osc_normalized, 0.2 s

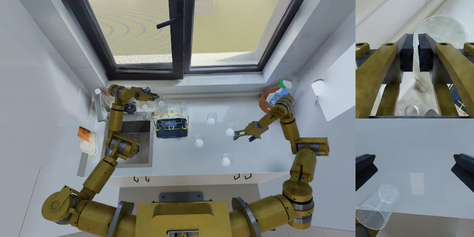R 395 -394 90, -1 17 -99, -7 -98 -17, 91. L 703 148 156, 41 -45 -79, -75 -66 -1, 6. Camera 8 2 1189, 45 1 -89, -3 -100 -2

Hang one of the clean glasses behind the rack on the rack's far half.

[0.166, 0.270, 0.128, 0.172, -0.023, -0.092, -1.00, 0.024, -0.123, 0.198, -0.216, -0.203, 0.067, 1.00]
